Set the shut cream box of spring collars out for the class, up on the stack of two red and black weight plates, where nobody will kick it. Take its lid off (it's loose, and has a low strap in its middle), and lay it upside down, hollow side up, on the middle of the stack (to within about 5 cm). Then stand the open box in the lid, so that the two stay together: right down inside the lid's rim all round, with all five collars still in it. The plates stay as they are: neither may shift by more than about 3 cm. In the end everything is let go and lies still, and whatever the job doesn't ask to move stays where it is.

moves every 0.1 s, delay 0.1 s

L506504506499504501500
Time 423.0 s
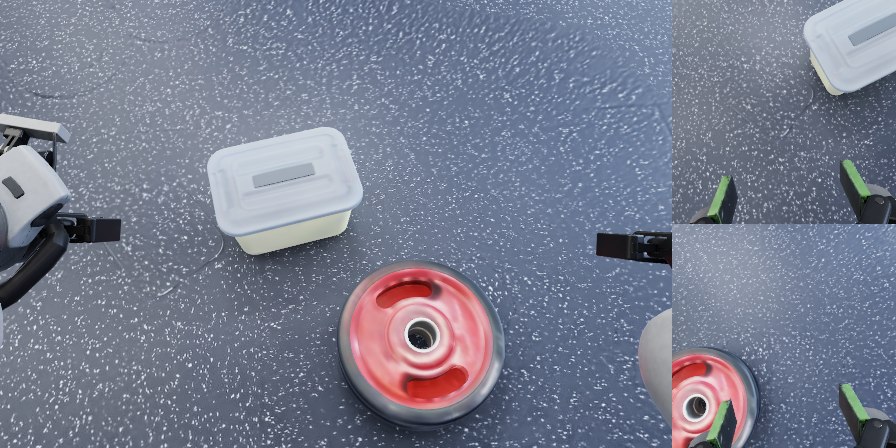C562 R599644318503587550600500495087e579603167 L419645327500587550600503493087e431602175

L513508512497507502500
L528518528494514503490
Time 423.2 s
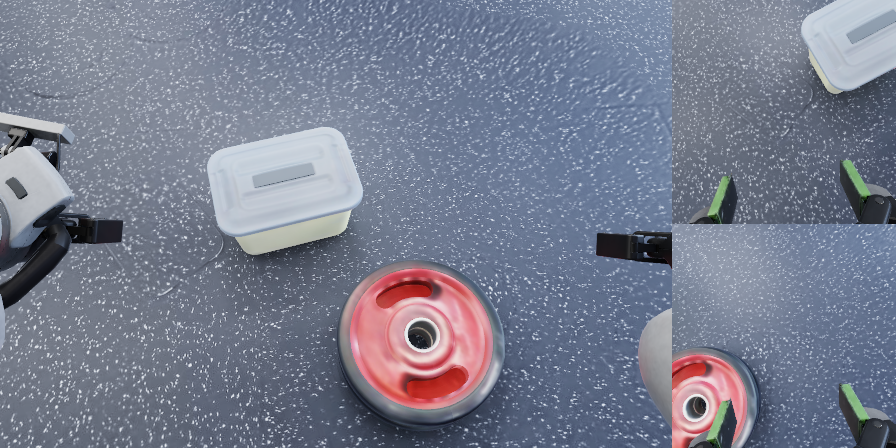C562 R599644318503587550600500495087e579603167 L422647328502588548599505488087e429599178

L537523538492520505490
L543528545491524506482
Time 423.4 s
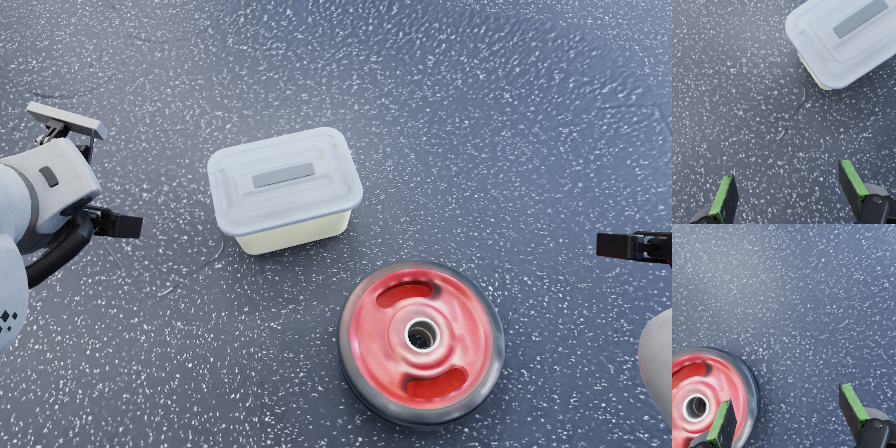C562 R599644318503587550600500495087e579603167 L427651333504590544597507477081e427594184

L543527545491525506490
L543527544491524506481
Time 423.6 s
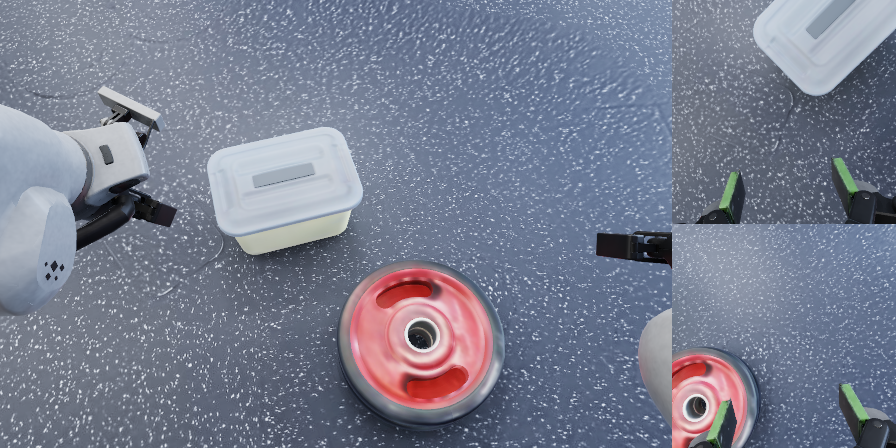C562 R599644318503587550600500495087e579603167 L438659344507593535589510455067e423583203

L544527545491524506489
L544527545491525506480
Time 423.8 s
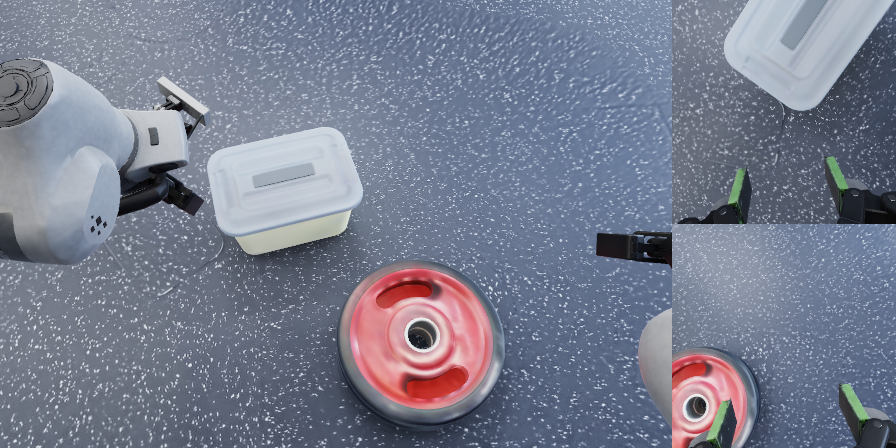C562 R599644318503587550600500495087e579603167 L448665353508596527579511439056e424577219

L543527545490525505489
L542527544490525506490
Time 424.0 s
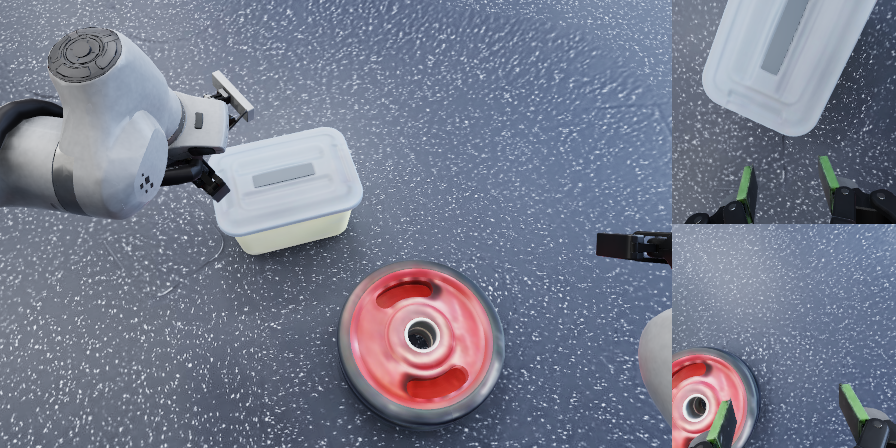C562 R599644318503587550600500495087e579603167 L454669360508597521569510428051e426575232

L543527545490524506500
L542526543490523506500
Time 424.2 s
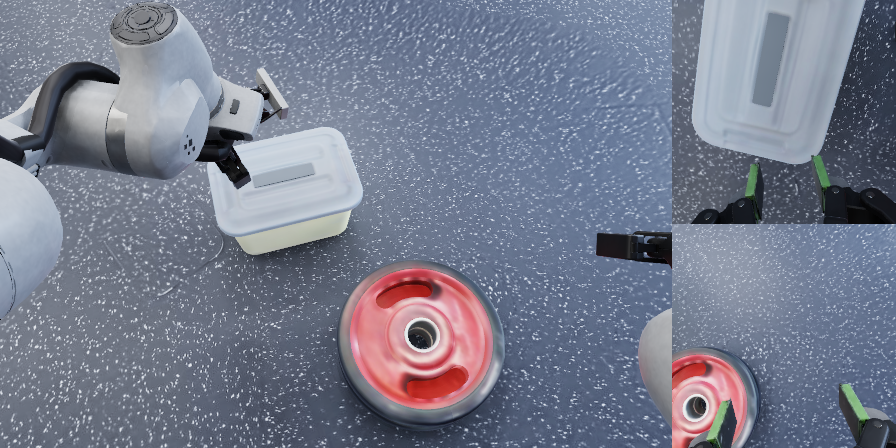C562 R599644318503587550600500495087e579603167 L465677371506599511550507414045e433576252

L540524541490522506500
L529516530493516504500
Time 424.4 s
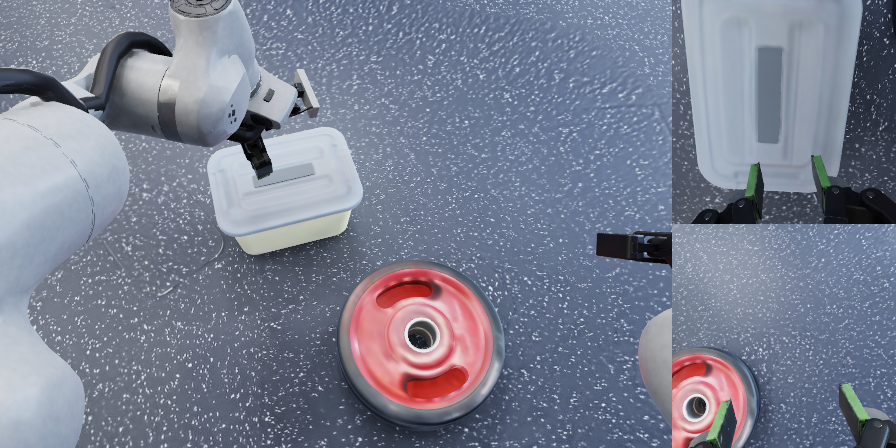C562 R599644318503587550600500495087e579603167 L472682377504600505538504408045e438579262

L519510520496510503500
L505502507499505501500
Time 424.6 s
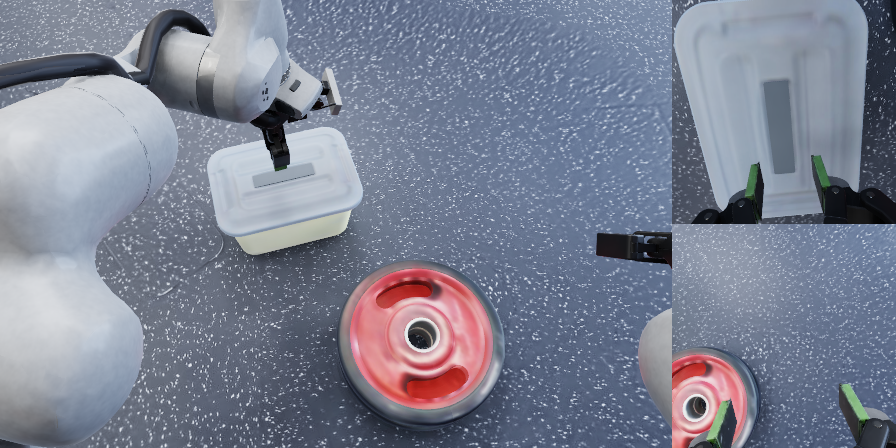C562 R599644318503587550600500495087e579603167 L478685383501600501529500404045e442584272

L501499501
L500500500
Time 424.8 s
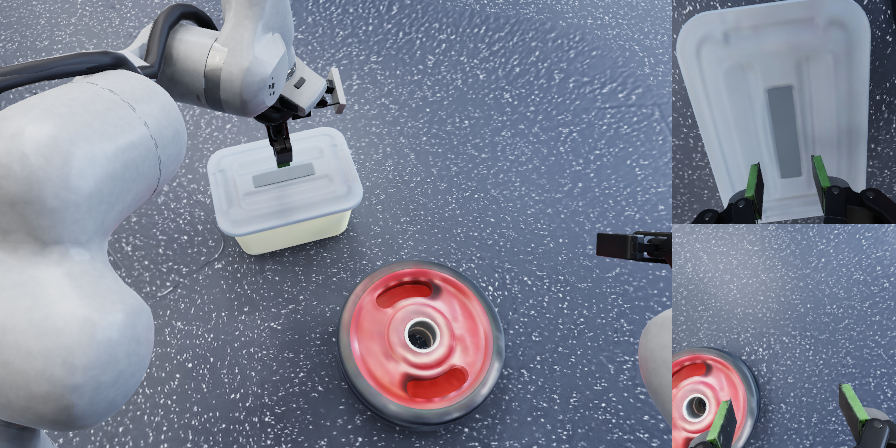C562 R599644318503587550600500495087e579603167 L479685384501600500526500403045e443585274

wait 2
L500509499
L500517499
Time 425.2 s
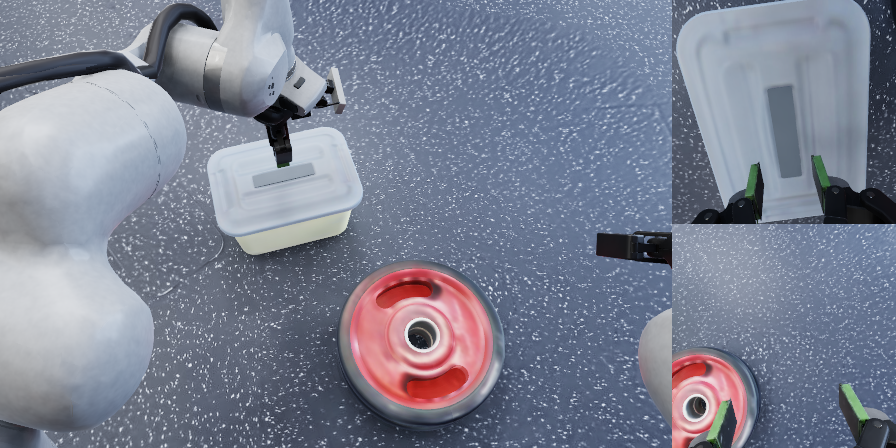C562 R599644318503587550600500495087e579603167 L479686384501600500526500403045e443585274

L500528500
L500531501
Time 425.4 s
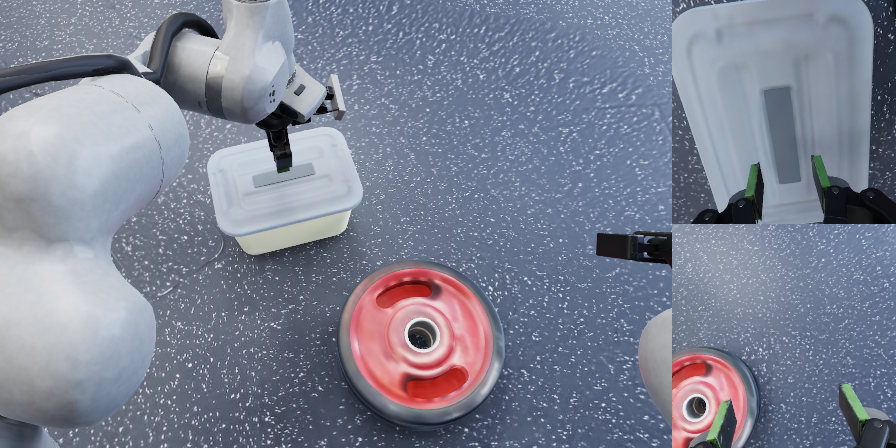C562 R599644318503587550600500495087e579603167 L478690384500600500526499403045e444585275

L501527501
L501522502
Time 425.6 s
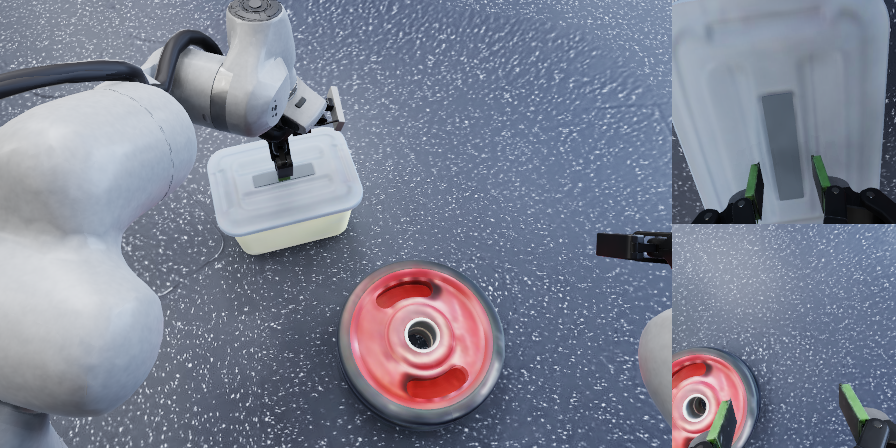C562 R599644318503587550600500495087e579603167 L478696384500600500526500403045e444586276

L501514501
L500510501
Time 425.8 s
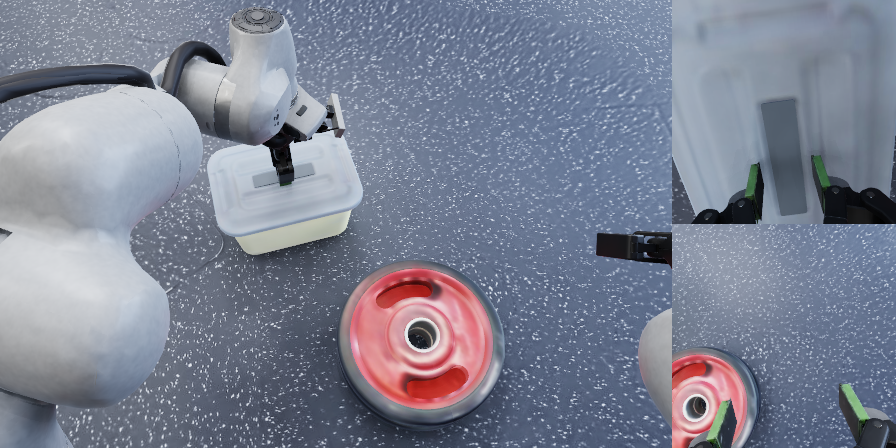C562 R599644318503587550600500495087e579603167 L478700384500600500526500403045e445587278

L501504501500500500460
L501501501500500500460
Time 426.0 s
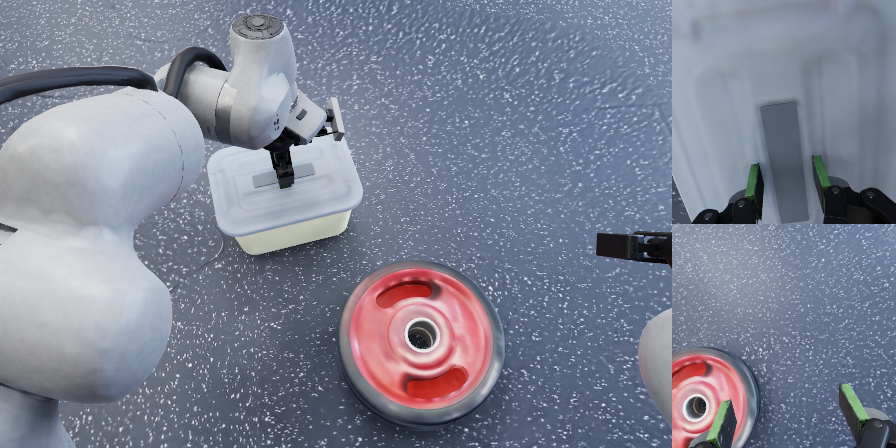C562 R599644318503587550600500495087e579603167 L478702384500600500526500403044e445588278

L501500500500500500460
L500500500500500500466
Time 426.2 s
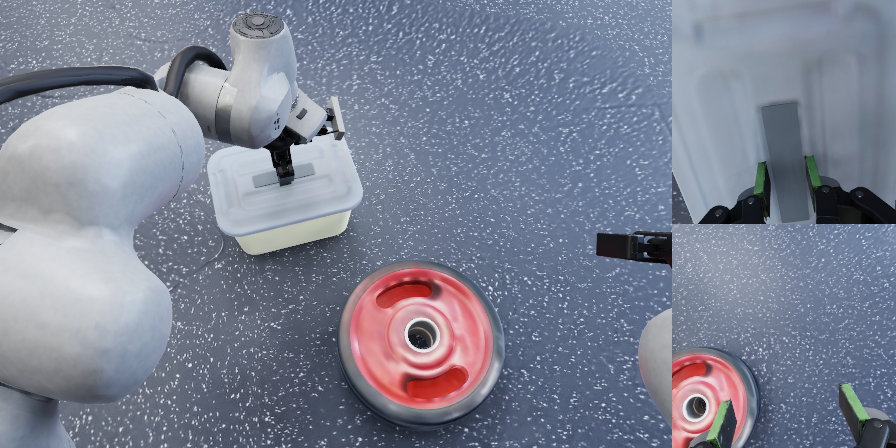C562 R599644318503587550600500495087e579603167 L478701384500600500526500403030e445588278

L500501500500500500474
L500501500500500500474
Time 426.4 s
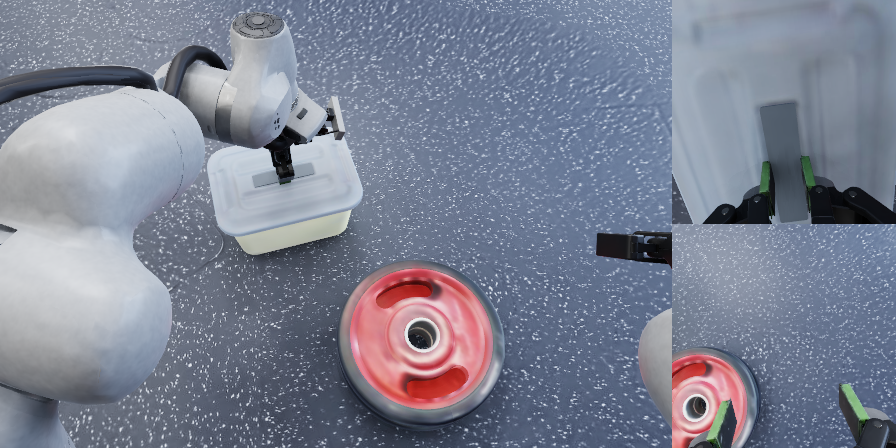C562 R599644318503587550600500495087e579603167 L478701384500600500526500403026e445588278

L500501500500500500474
hold
R491499504499500503500 L500491500
R483499509498499506500 L500482500
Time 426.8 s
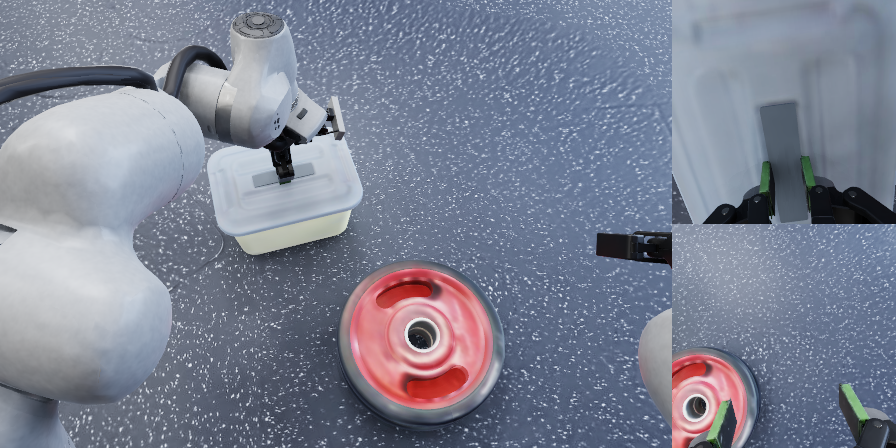C562 R598644318502587550600501494087e579602168 L478701384500600500526500403026e445587278

R470497515495498514500 L502468498
R464496518493498519500 L503461496
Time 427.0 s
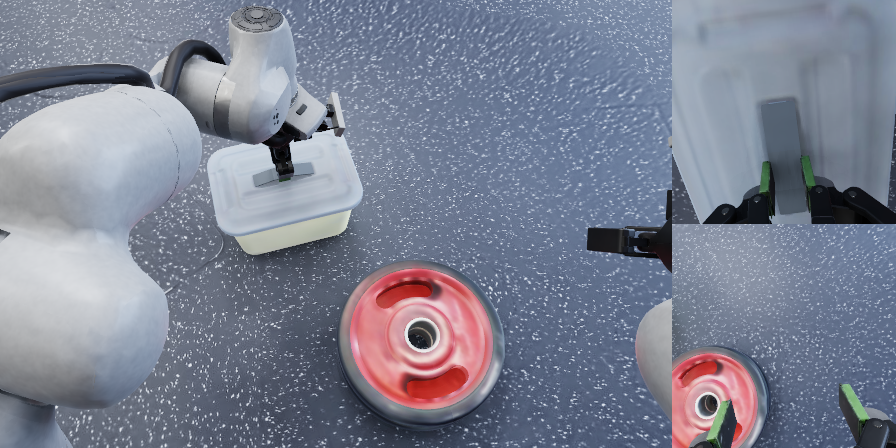C562 R594644320497588548600507495087e581600170 L479697384501600500526500403026e444587277

R461495519492496525488 L504460493496497497490
R462495519492496527488 L505461492492493493490
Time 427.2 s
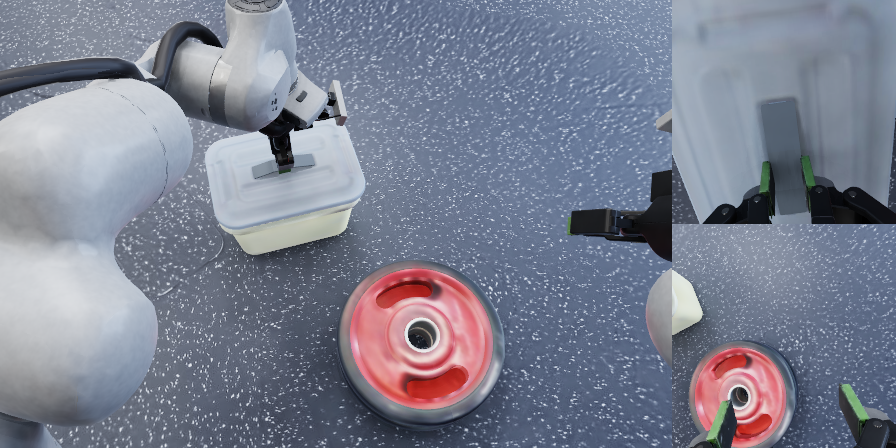C562 R584643325478588542597526496084e588594177 L480687382502600499527498404026e443585274

R463495519491496528480 L507464490484486485490
R463494519491496527489 L509464488479480480490
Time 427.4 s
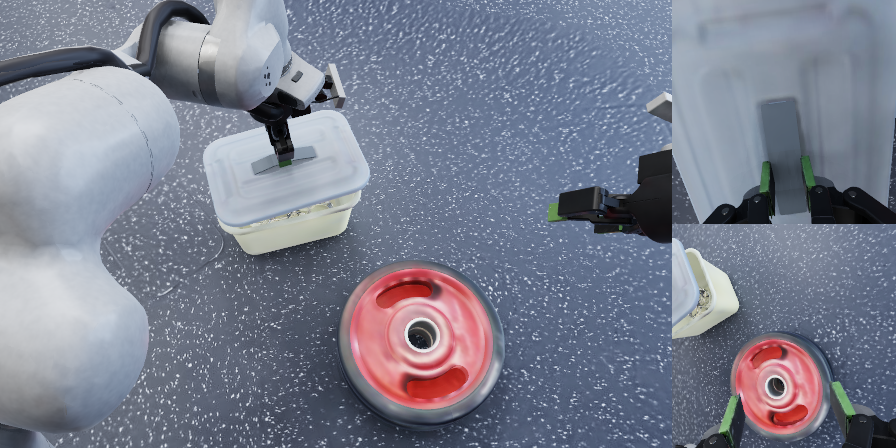C562 R578642327463586537591541496074e593590183 L481682381509599492533490406026e442585274

R462494520492496527479 L511468486475478476490
R463495519492496528489 L513470485474477476490
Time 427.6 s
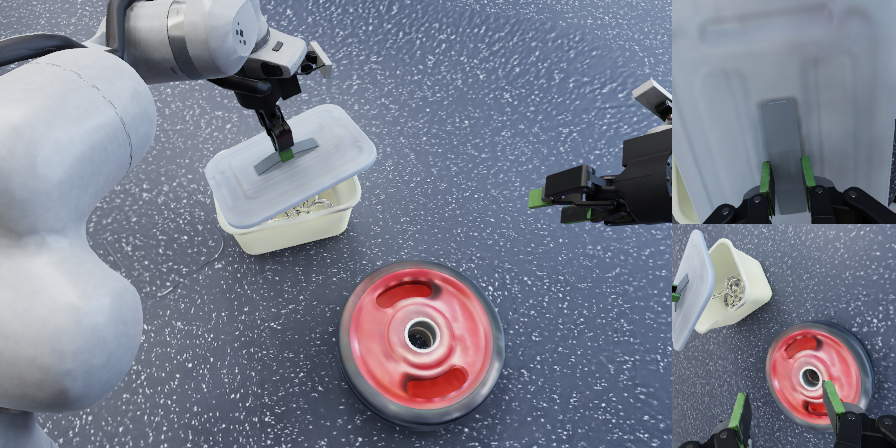C562 R568641332442577528579561495063e599585193 L483673377531592476547463420026e439586277

R463495519492496528478 L515473481474476475490
R463494520492496528488 L516473479474476475490
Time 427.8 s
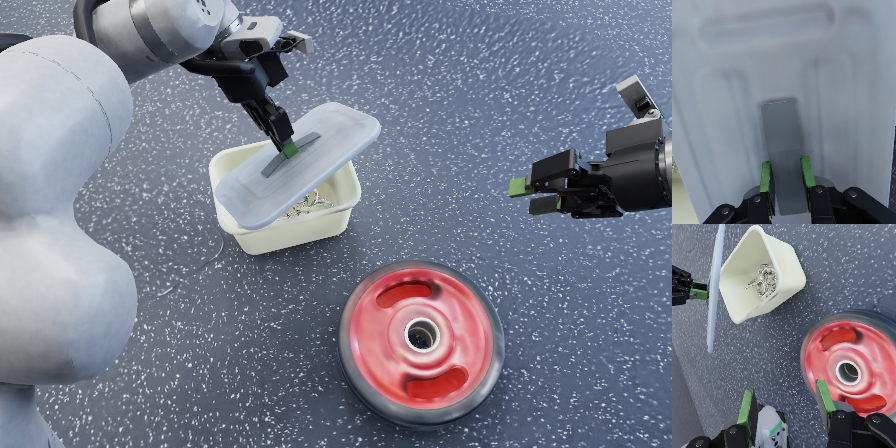C562 R563641334431568524569572493053e602583199 L485669374547582468550446433026e437587279

R463494520492496528477 L518477475474476475490
R463494520492496528487 L518479473474475475490
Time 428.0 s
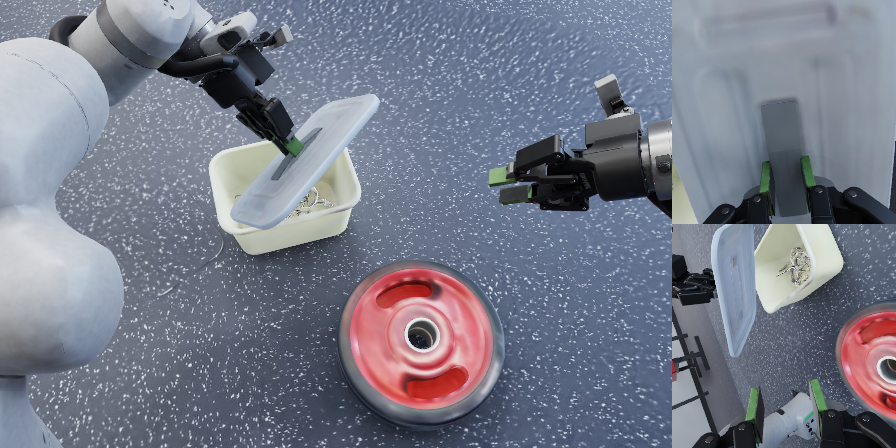C562 R555640338418554518553584489042e605581208 L488665370566565464549425454026e434587279

R464495521492496528489 L519483471475475475490
R464494521492496528500 L520484469475475475490
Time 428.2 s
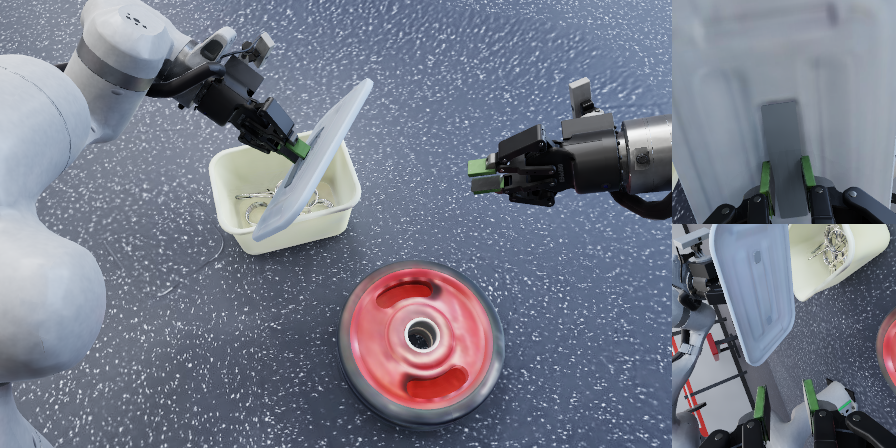C562 R547639342408538512536592485031e605579218 L492661364583545467540411479026e432585276

R465495521493497525500 L521486468476476476490
R465495522494497522500 L522487468477477478490
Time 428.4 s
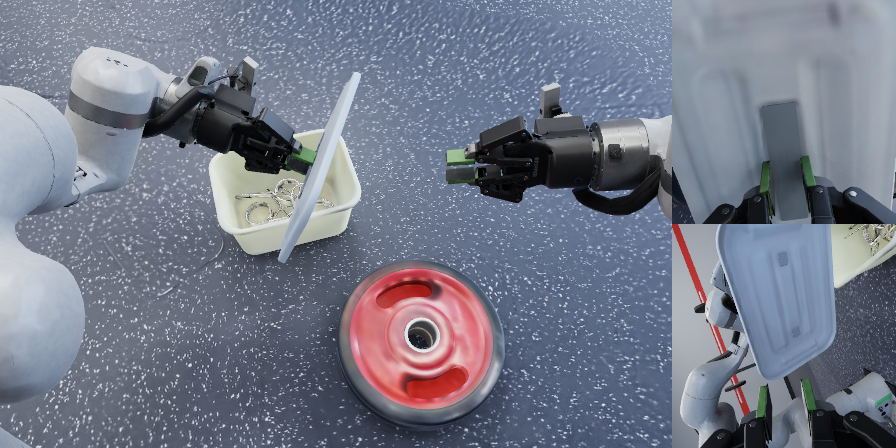C562 R539638345402520508518596479030e601577229 L496658358594524476525403502026e430582270

R471496518495498515500 L519490473484483484490
R478497515497499510500 L516492479490488490490
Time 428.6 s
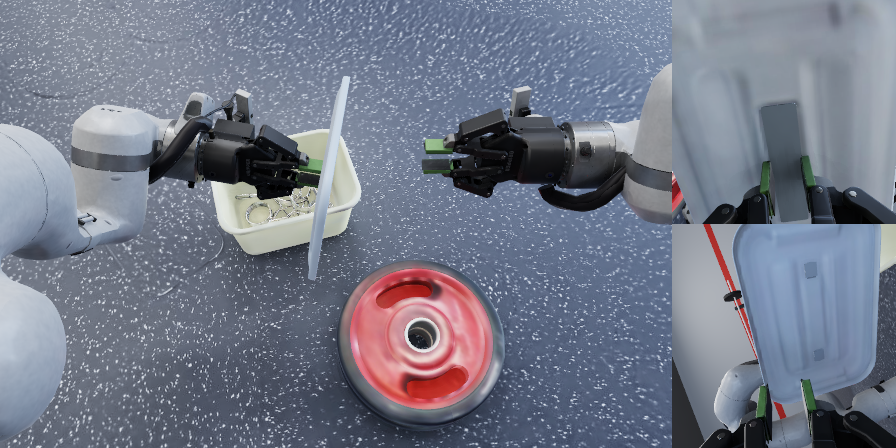C562 R531637350400504505502597474030e594576241 L501656350600504491506403523026e430579263

R491496507499500504500 L508493492496495496490
R499497502 L503496498
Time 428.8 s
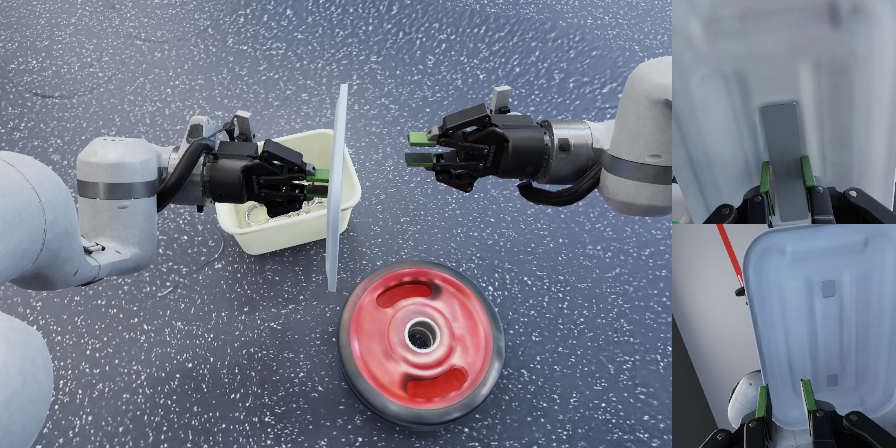C562 R528636352400500504499596473030e590576244 L503655347600500496501404527026e430578259

R503500500 L500497502
L500498501
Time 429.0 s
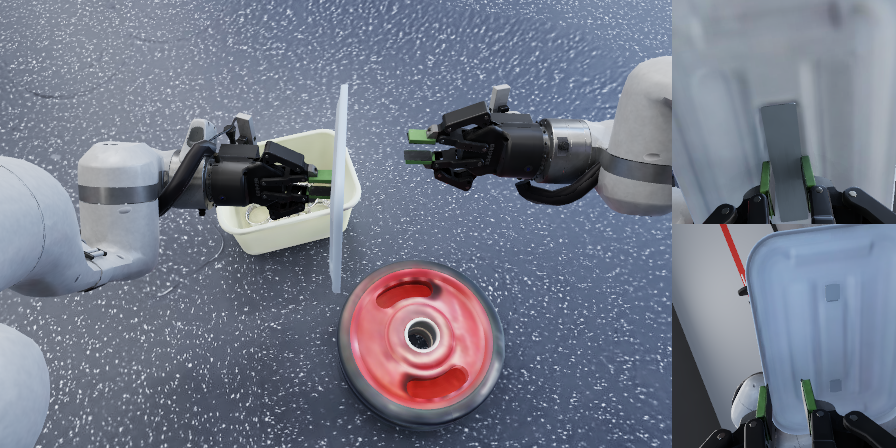C562 R528636352400500505499596473030e590576245 L503655348600500496501403526026e430578259

hold
hold
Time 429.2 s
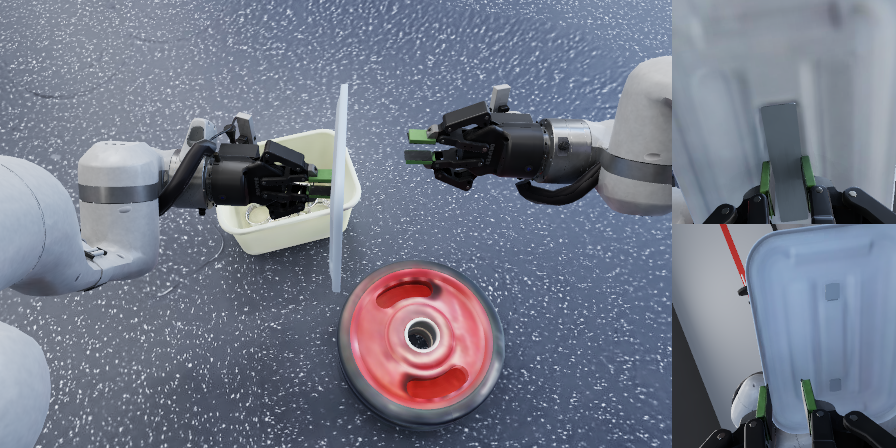C562 R528636352400500505499596473030e590576245 L503655348600500496501403526026e430578259

hold
R493495501
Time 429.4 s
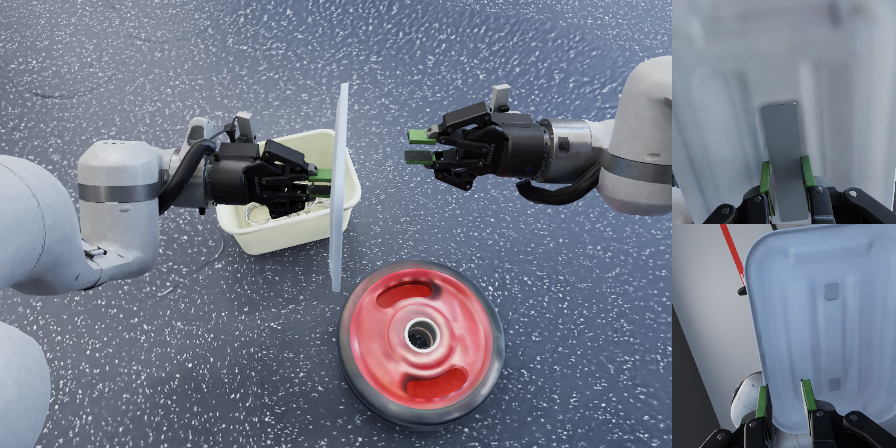C562 R528636352400500505499596473030e590576245 L503655348600500496501403526026e430578259

R485490502
R474484505
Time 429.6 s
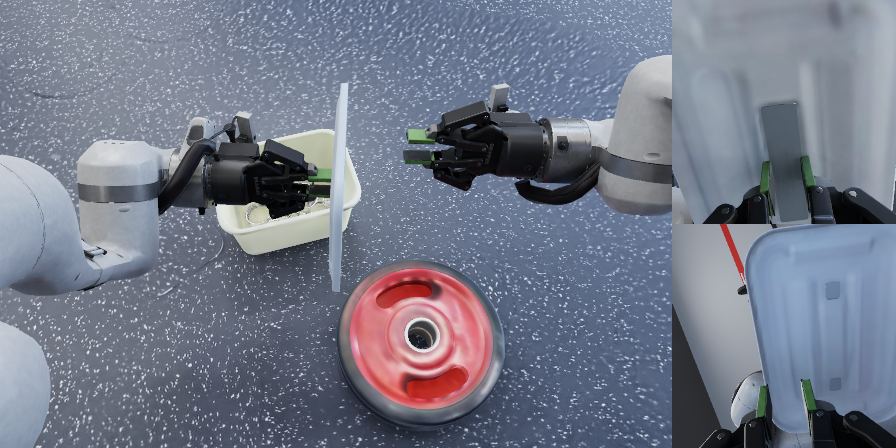C562 R526634352400500504499596474030e590576244 L503654348600500496501403526026e430578259

R469483507499501501500
R465488506
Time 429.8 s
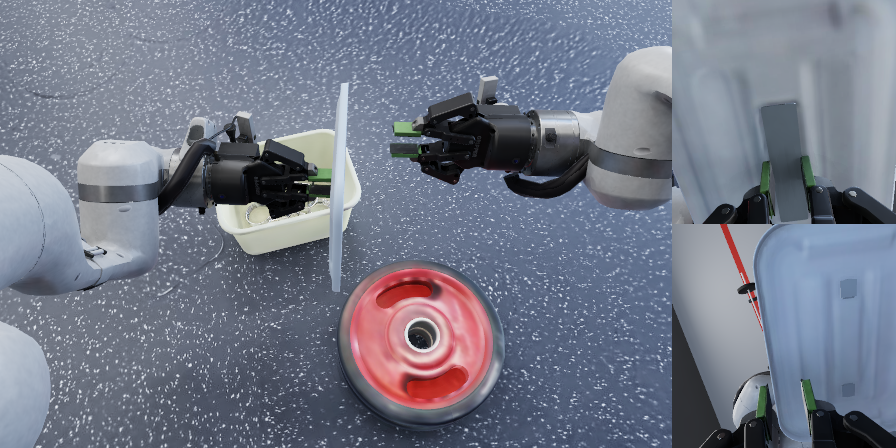C562 R519631353400500504499596473030e590576243 L503654348600500496501403526026e430578259

R465493505
R471497504
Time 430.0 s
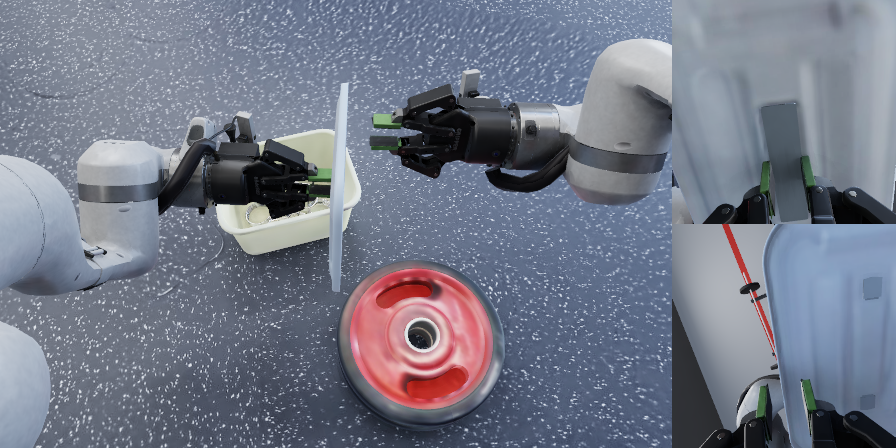C562 R514629353400499504498596473030e590576243 L503654348600500496501403526026e430578259

R477498505
R486500504499501501500
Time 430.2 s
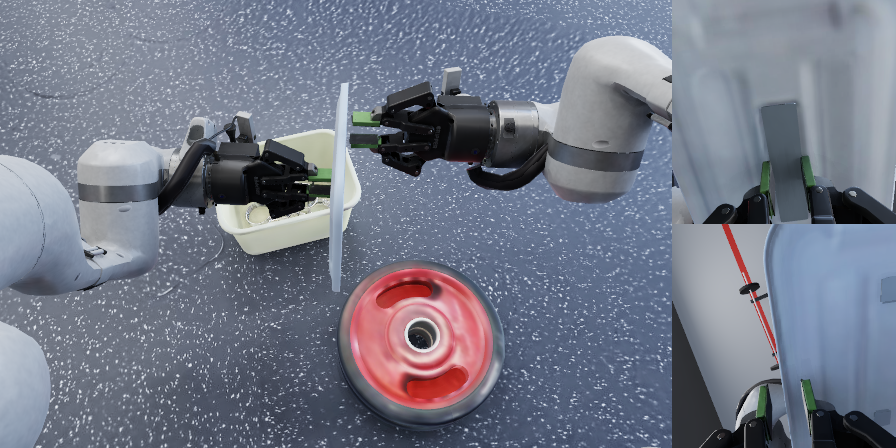C562 R507629354400499504498596473030e588576243 L503654348600500496501403526026e430578259

R489501503
R496501502499501500470
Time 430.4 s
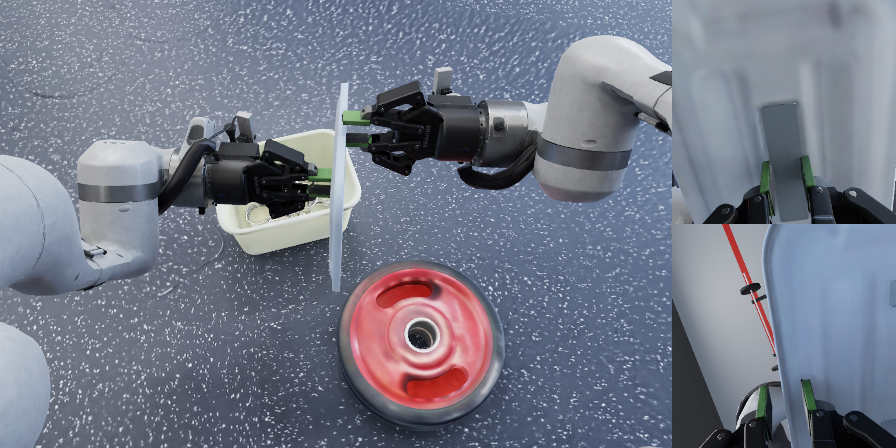C562 R505629354400499505498596472030e587576244 L503654348600500496501403526026e430578259

R499500501500501500470
R499500501500500500474
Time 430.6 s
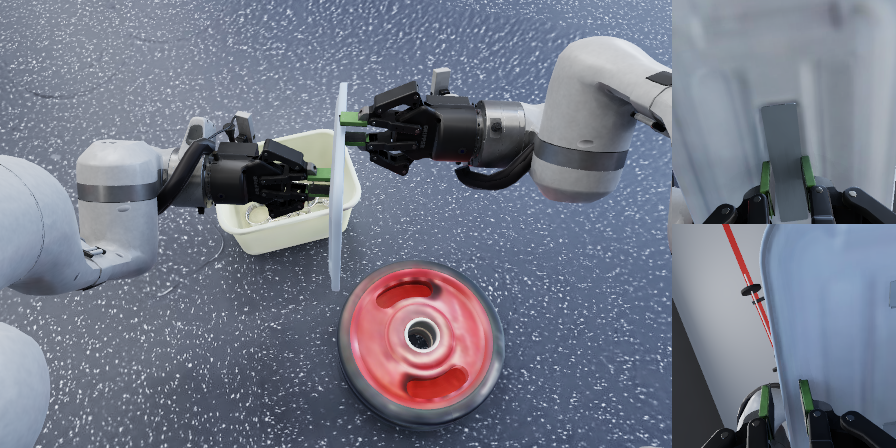C562 R505629354400499505498596472016e587576244 L503654348600500496501403526026e430578259

R499499500500500500484
R499500501500500500493
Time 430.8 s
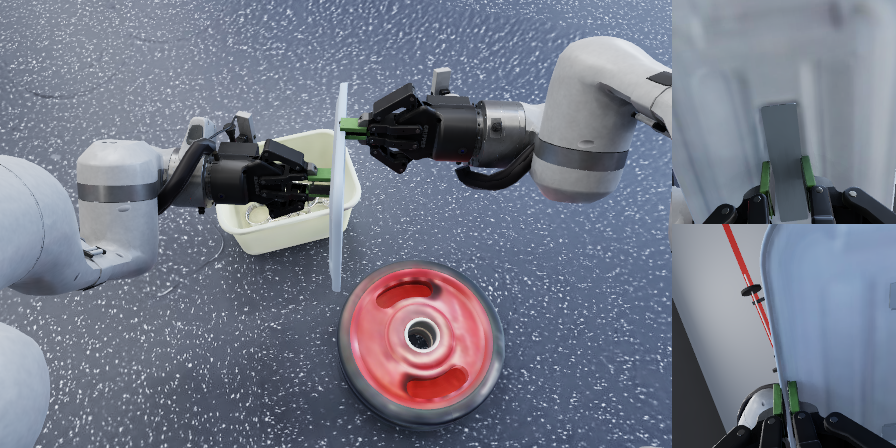C562 R505629354400499505497596472001e587576244 L503654348600500495502404526026e430578259

hold
hold
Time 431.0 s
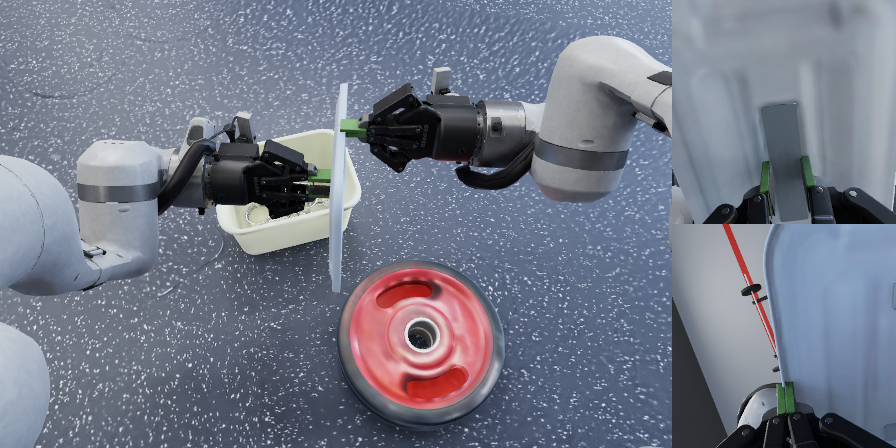C562 R505629354400499505497596472001e587576244 L503654348600500495502404526026e430578259

hold
R506503496 L491501503500500499522
R514505490 L482502504500500499522
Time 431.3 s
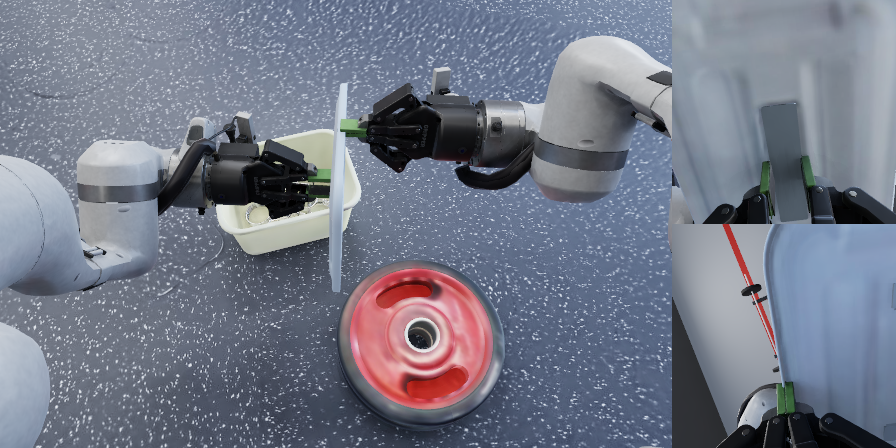C562 R505629354400499505497596472001e587576244 L503655348600500495502403526026e430578259

R524514482496504493499 L469505508500500502522
R529517477492507488499 L463508510500500505514
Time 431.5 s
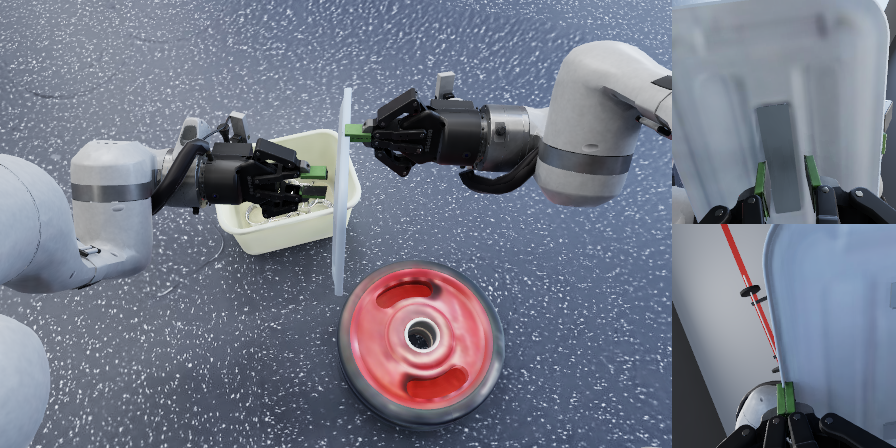C562 R508631352400501506499596471001e590576241 L499655349600500496501403526038e429578260

R524521480488512479499 L464512511500500513506
R517528483485513474499 L466515512500500519500
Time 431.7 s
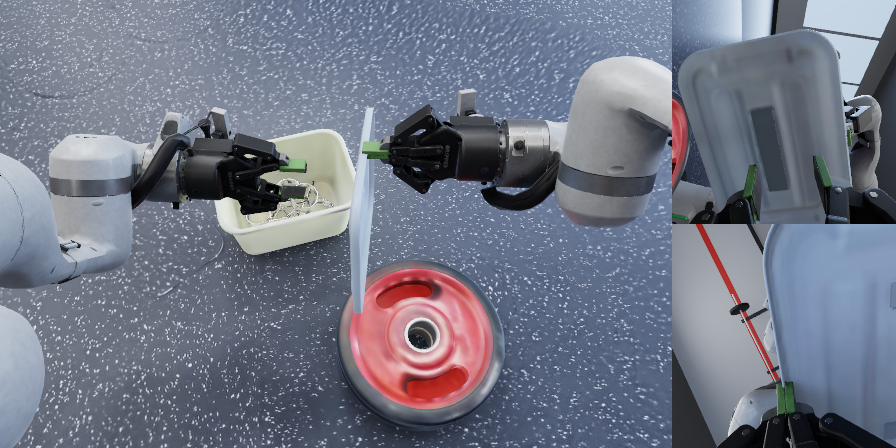C562 R515637347402516514510592461001e599576231 L490658352600508497508404526048e428578260

R512539487483515470499 L467515514501500527500
R512542487482515471499 L467515514501500530500
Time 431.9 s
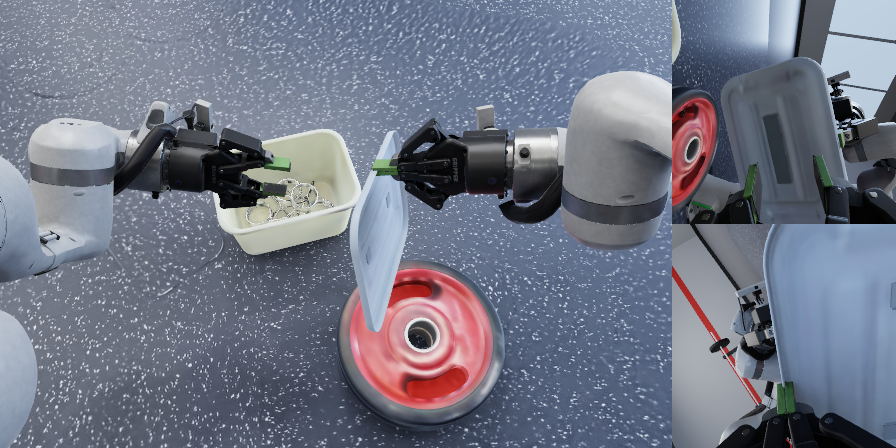C562 R517645345410539521524582448001e601577224 L483661355597526497526407525048e428577257

R516549488482516470499 L467518515500500531500
R516552489482516470499 L470520515500500531500
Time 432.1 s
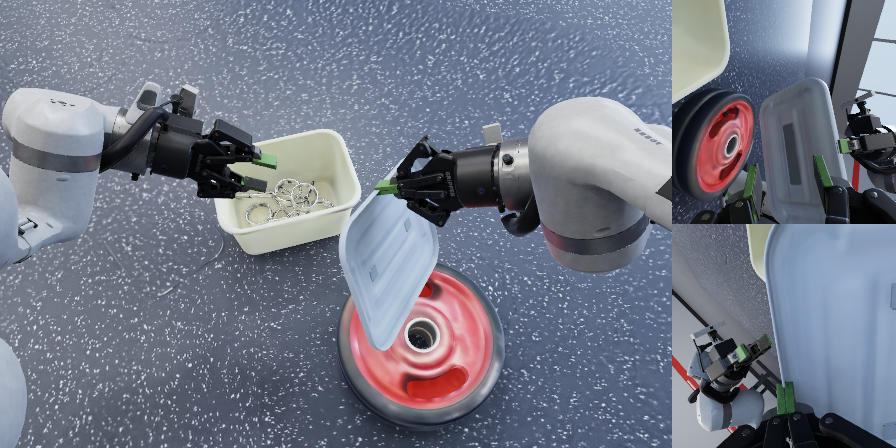C562 R520652343420555524531572438001e600577220 L478663358591542498541412524048e428577255

R516557490482516470499 L469522516500499531500
R518561492482516470499 L469521516500499531500
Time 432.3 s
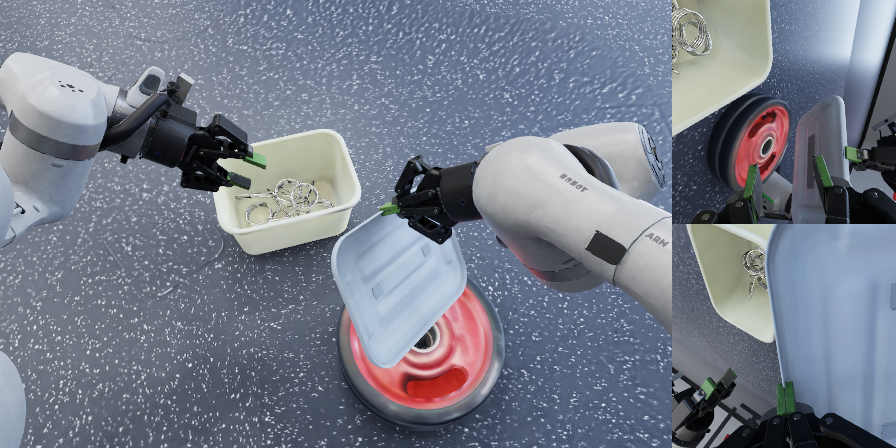C562 R522664341437574524537556426001e594576219 L471667361579561498560423524048e428576254

R520564494482516469499 L468522516500499531500
R519564495483516469499 L469522517501499531500
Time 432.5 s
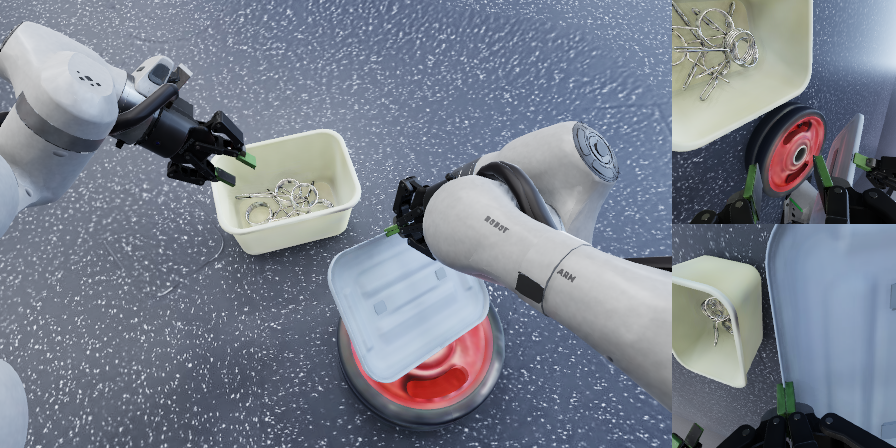C562 R526678339457588519538537415001e587575223 L465671364564577499575438524048e429576253

R518563496484514472499 L470524517501499531500
R518562497485513475499 L470524517500499531500
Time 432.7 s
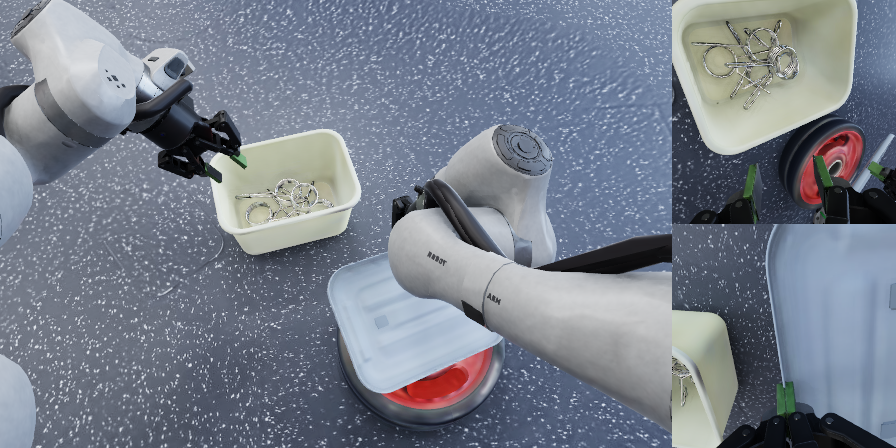C562 R530695337483598508533514406001e579575234 L457677368541591500589460524048e430577255

R514550499491509484499 L471526517500499529500
R508538501496504490499 L472527517500499527500
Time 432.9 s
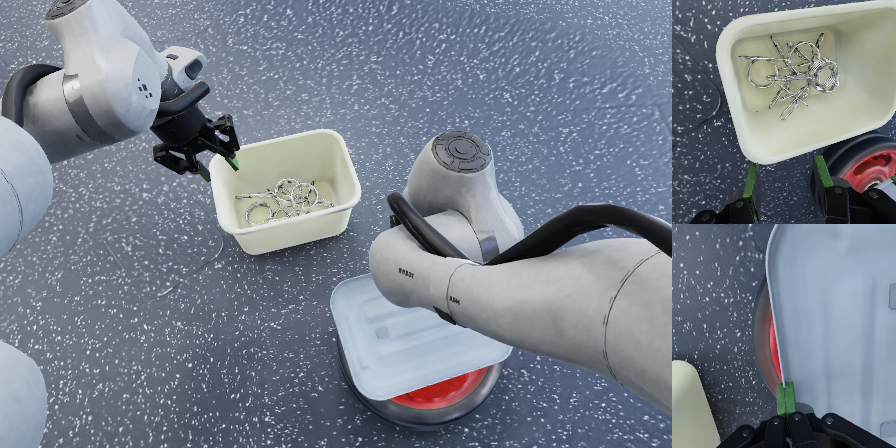C562 R533704336494600502528504404001e575576241 L453680371526597500594475525048e431577257

R505521500499501497499 L479526512500499520500
R504512500 L487522508501499513500
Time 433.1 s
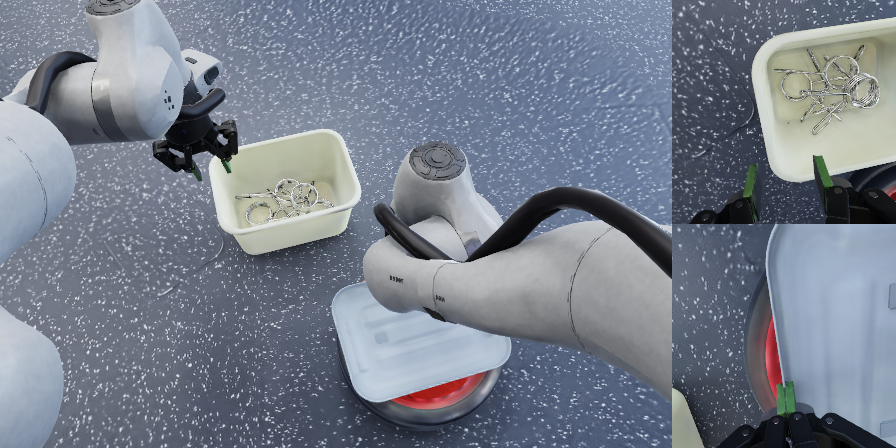C562 R534713336500600500526500403001e573577248 L448687375505600500597495525048e432579262

R502504502 L493512503500500506500
L494504500
